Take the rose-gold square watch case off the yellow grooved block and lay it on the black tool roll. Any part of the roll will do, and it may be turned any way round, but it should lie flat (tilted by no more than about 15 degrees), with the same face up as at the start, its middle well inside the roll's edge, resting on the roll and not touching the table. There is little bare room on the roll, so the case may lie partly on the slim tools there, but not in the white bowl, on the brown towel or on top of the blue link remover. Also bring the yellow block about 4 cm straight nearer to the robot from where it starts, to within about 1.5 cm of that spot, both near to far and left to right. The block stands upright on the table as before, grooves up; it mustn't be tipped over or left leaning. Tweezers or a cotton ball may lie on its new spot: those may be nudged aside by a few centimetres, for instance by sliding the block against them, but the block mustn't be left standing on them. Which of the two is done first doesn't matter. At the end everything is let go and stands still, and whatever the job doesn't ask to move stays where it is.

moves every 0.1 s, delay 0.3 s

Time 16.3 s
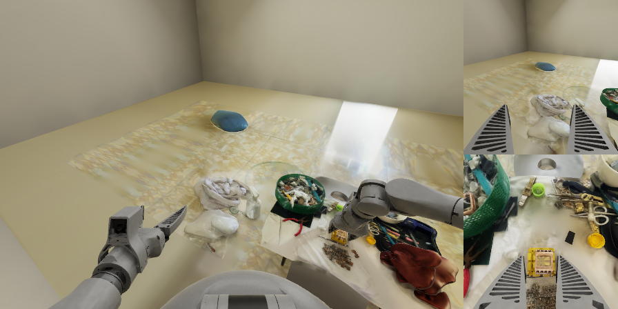C534 R610681362514595527588500453062e624570265 L448613343502536593600500498119e438584179 E500533

R503491501500501500500
R504494501
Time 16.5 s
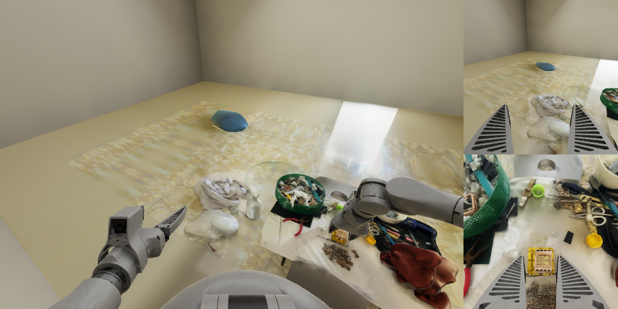C534 R610679362515595527588500453062e625569265 L448613343502536593600500498119e438584179 E500533

R504497501500502500495
R503498501500502500495
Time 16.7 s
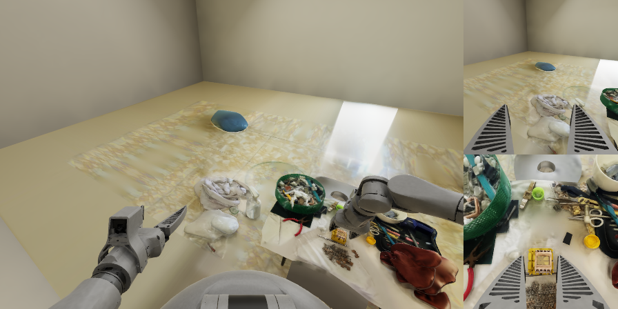C534 R610677362515595527588500452062e625569265 L448613343502536593600500498119e438584179 E500533

R503500502500501500494e501495504
R502501502500501500494e501494504
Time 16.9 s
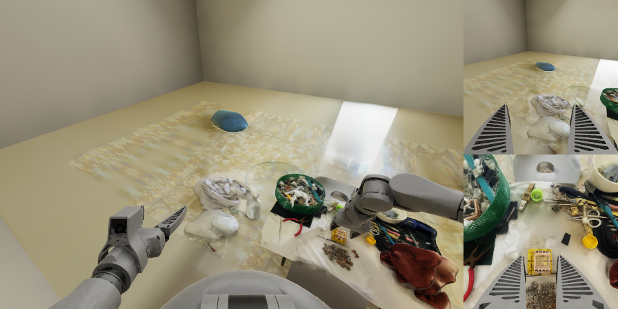C534 R610676362515595527588500452062e626568265 L448613343502536593600500498119e438584179 E500533

R502497507501501500494
R501499505501501500494
